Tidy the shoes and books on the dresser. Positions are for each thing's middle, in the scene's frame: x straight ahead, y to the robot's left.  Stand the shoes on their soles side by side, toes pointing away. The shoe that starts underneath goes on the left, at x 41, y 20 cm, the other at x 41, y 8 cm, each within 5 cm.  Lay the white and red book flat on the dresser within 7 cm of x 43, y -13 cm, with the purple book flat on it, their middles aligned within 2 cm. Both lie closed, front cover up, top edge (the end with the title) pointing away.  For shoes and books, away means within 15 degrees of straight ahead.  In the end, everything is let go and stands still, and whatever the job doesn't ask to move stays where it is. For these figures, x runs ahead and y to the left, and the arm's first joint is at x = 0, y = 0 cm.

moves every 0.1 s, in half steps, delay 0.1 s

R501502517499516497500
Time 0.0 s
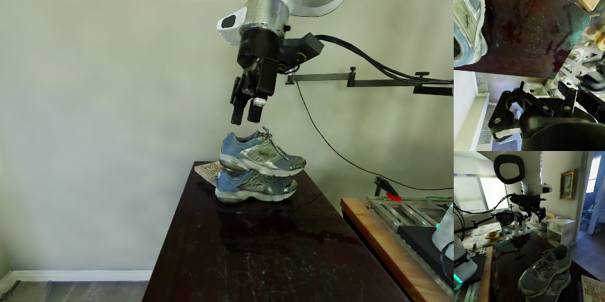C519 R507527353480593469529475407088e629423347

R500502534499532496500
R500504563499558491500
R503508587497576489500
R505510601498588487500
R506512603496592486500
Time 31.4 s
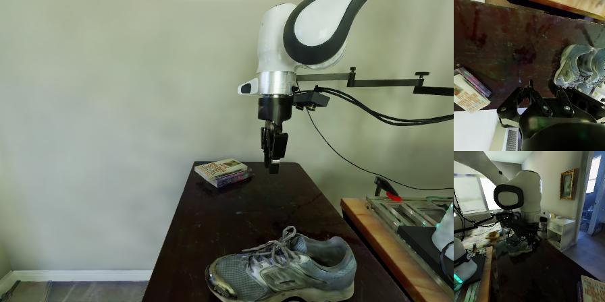C519 R526558377498599489502489401046e616424348

R429530698511576493500
R429532698511576493500
R431534696509576490500
R435540685508574490500
R438546677506570487500
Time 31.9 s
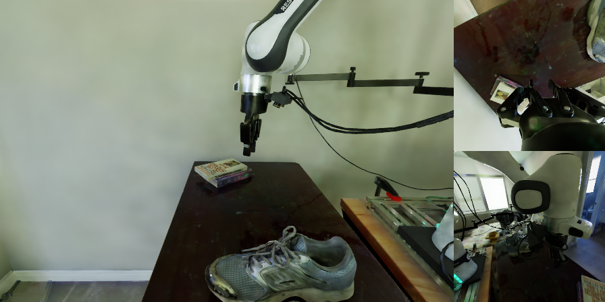C519 R516560412495600495456493410046e598430353

R441554662506564487500
R443562650504560487500
R450564627504552489500
R455564612503546490500
R469552576501532492500
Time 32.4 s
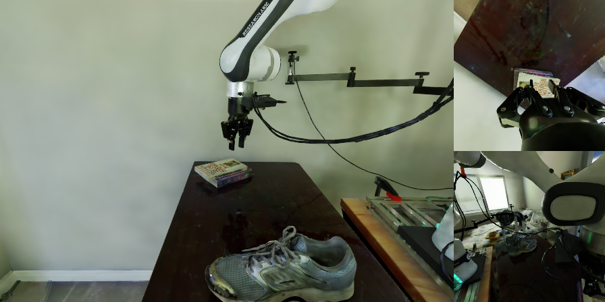C519 R508566438496600499426497432046e580441361

R479538546501520492500
R486526523500512494500
R490518511500508494500
R496516507499506496500
R498516506497506495500
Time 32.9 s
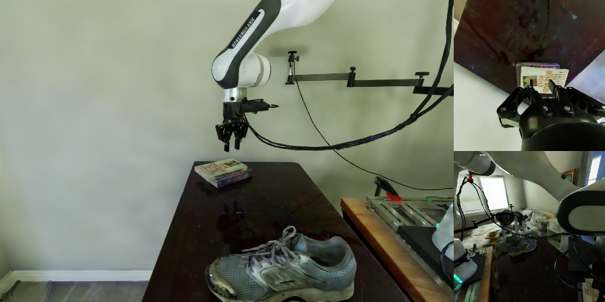C519 R505569445498600500420499439046e574448364

R500516506499504496500
R500514506
R499510504
hold
hold
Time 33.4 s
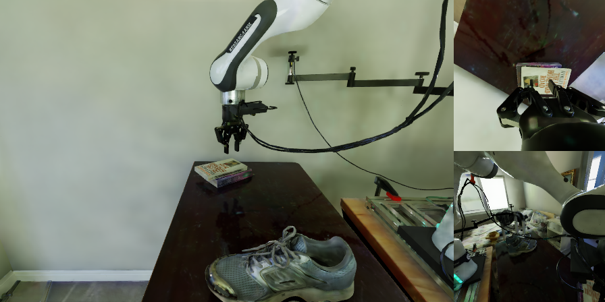C519 R505572446500600500419500441046e572450365

R501496498
R501496498
R503496497
R503496497
R503496497
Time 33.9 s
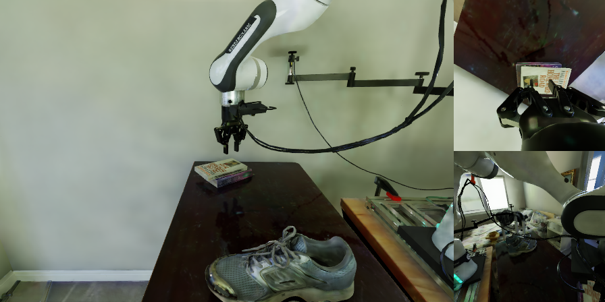C519 R504572446500600500419500441046e572450366

R503496497
R503496497
R503496497
R503496497
R503496497
R503498497
R503500497
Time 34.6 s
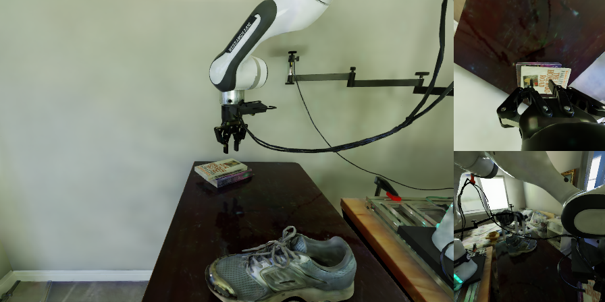C519 R504571446500600500419500441046e572450365

R503502497
R503502497
hold
hold
hold
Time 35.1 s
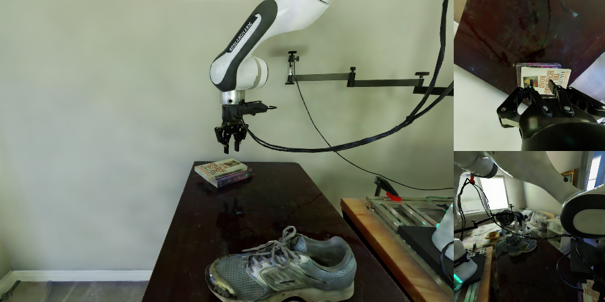C519 R505571446500600500419500441046e573449365

hold
R511510485500500500540
R523520468500500500540
R541538444502500501538
R552552424504500501529
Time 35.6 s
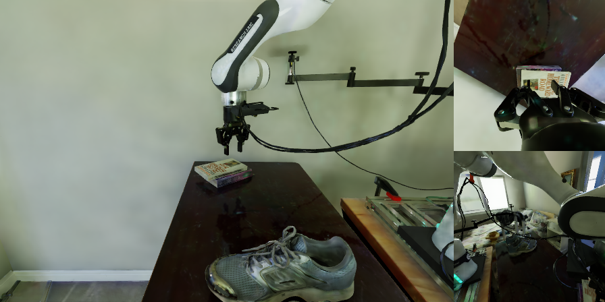C519 R507573443501600498419500441064e573449365

R550568426504500501519
R545576433503500503510
R528580459
R517580480
R503578499
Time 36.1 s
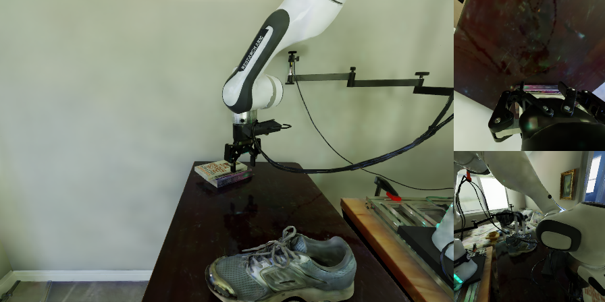C519 R515586430502600499419501441088e574447362

R495582515
R485566533
R477550545
R467530555
R462520559503494505500
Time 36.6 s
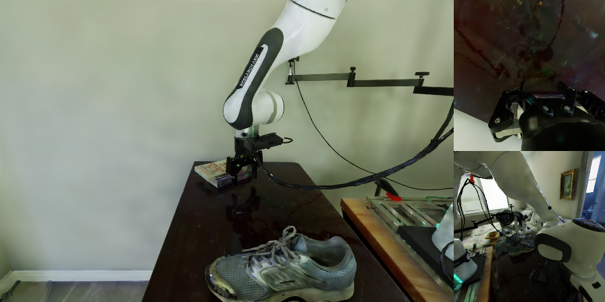C519 R516596429502600499419501442088e571451364

R466516565501476504500
R472516567499460502500
R472518573499444502500
R472518579500434500500
R463518581500430500500
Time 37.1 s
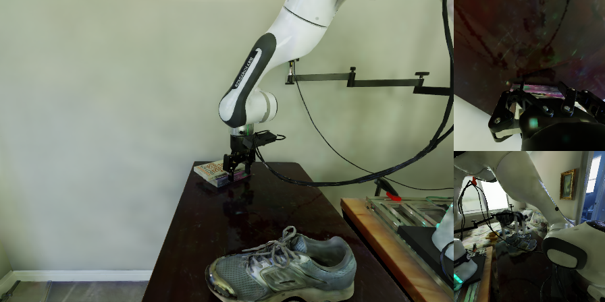C519 R512596438500600500431500428088e569455368

R457520579501430498500
R449520574501434498500
R444522568501436498500
R438524562500440500500
R435526557500442500500
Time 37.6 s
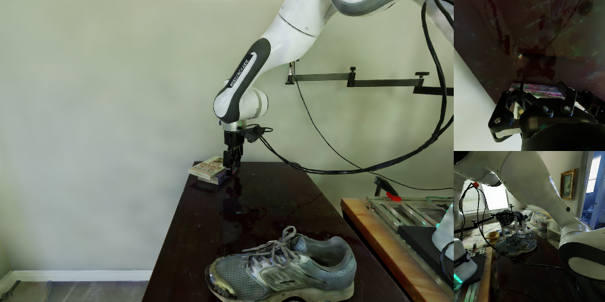C519 R506595449500600500464500407088e569461375

R434530548500452500500
R433530539500462500500
R431530526500480500500
R431530517500492500500
R430530513499500497500
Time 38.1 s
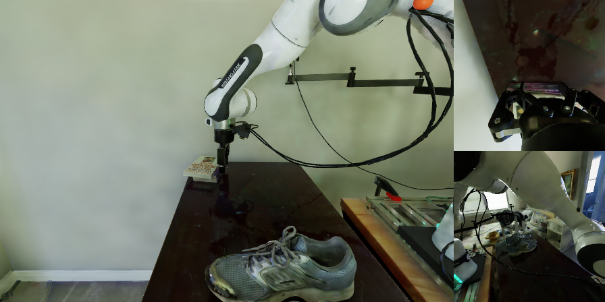C519 R496595454499600500485500401088e566468380

R431530511499506497500
R435530512
R439530512
R453530510
R466534508
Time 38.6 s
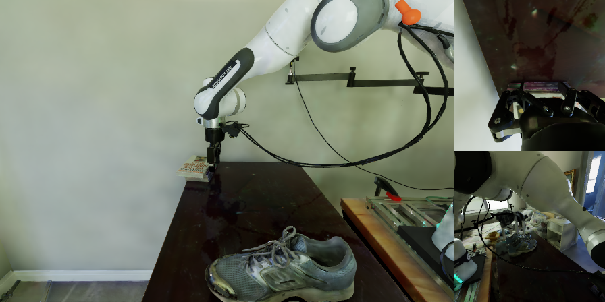C519 R488594455500600499483499401088e564475381

R475536505
R482536503
R487536502
R489536501
R492536499
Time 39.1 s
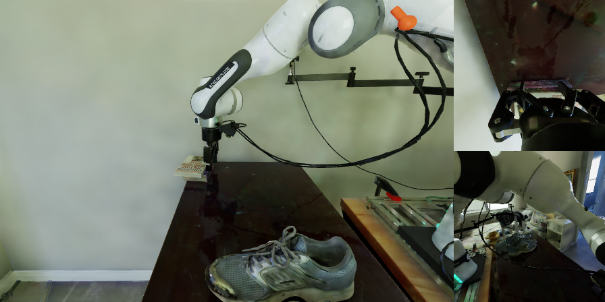C519 R485594456500600499482499402088e563477381

R492536499
R492536499
R487536500
R484536499503500499500
R477536501503502499500
R471536499
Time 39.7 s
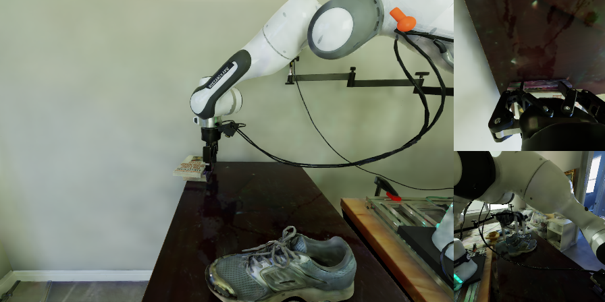C519 R484594456500600499482499402088e563478382

R473536498
R478536497
R484538497
R487538496
R489538494
